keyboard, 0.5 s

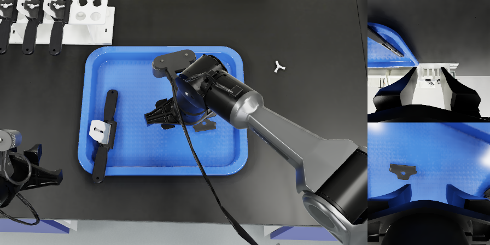R -1 795 313, -13 98 13, -95 -8 -31, 57. L -278 729 223, 9 69 72, -99 1 11, 38. Camera 846, 0 94 35, 100 0 0

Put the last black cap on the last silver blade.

R> d14 f2 w3 k1 e5 l2
